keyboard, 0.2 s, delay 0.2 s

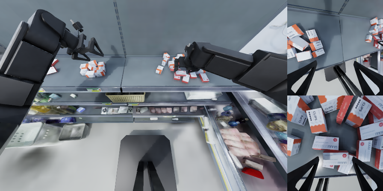R 248 365 401, 2 96 27, 100 0 -8, 88. L -256 258 389, 38 87 32, 92 -36 -13, 99. Base. Camera 409, 0 86 51, 100 0 0

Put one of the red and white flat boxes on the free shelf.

R> a1 f6 s1 j1 x1
